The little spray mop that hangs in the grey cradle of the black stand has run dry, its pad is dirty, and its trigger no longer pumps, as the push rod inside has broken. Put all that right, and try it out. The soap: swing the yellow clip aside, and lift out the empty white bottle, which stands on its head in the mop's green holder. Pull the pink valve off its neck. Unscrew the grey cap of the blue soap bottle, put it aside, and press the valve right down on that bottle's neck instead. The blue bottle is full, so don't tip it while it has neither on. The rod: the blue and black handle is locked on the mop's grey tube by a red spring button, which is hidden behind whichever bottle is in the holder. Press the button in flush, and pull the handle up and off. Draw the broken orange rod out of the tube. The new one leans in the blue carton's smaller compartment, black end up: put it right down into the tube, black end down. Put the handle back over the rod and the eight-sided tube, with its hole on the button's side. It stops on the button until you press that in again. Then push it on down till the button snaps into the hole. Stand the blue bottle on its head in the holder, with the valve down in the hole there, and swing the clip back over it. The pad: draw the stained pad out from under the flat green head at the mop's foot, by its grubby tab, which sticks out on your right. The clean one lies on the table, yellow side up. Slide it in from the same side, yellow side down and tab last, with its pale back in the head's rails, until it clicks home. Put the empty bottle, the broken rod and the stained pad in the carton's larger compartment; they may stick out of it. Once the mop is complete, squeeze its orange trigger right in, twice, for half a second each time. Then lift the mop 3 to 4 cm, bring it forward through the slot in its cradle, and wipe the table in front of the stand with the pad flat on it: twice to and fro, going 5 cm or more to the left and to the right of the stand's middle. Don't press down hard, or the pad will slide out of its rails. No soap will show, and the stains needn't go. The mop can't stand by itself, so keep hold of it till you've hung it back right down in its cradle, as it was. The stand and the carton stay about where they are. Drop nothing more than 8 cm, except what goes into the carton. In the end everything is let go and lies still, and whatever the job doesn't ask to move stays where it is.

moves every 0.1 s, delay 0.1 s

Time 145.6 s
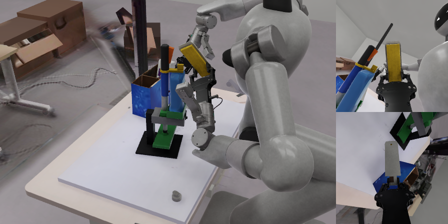C533 R514692620457584467429446456026e618610640 L529642533500447585581450469043e560645413

R476442518513480520490
R478441520513480520490
R481444525513481520490
R484447526512481520490
R489456526511481520490
